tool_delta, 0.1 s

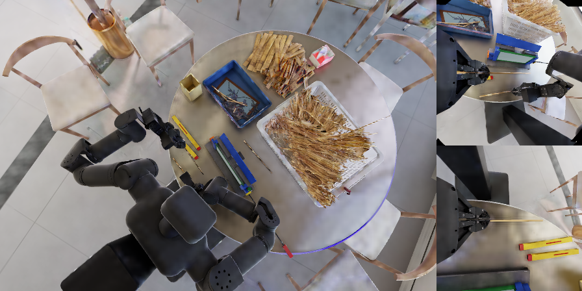R -133 1398 56, -22 95 20, 78 5 62, 5. L -180 1207 252, 44 85 -29, -80 22 -56, 5. Camera 1450, 0 98 20, 100 0 0

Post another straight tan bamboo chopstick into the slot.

R500499500500500501495 L500500500500500500495
